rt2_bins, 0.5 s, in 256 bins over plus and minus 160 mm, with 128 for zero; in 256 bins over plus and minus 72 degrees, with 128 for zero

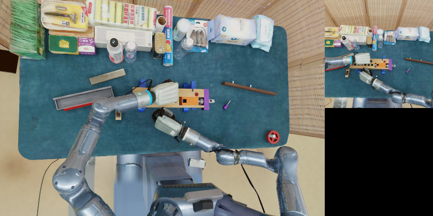R 373 73 110, 51 -3 -86, 4 100 -1, 29, tips -18 96 116, -36 120 140, -40 78 98, -55 78 85, -68 79 71. L 452 79 158, 22 -8 -97, 0 -100 9, 0, tips -9 101 103, 11 107 141, 17 79 86, 33 80 75, 51 81 70. Camera 352 246 948, 4 -20 -98, -1 -98 20

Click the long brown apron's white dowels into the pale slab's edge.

0 125 128 136 128 128 128 167 128 128 128 128 128 128 128 128 128 128 128 128 128 128 128 128 128 128 128 128 128 255 128 128 128 128 128 128 128 128 128 128 128 128 128 128 128
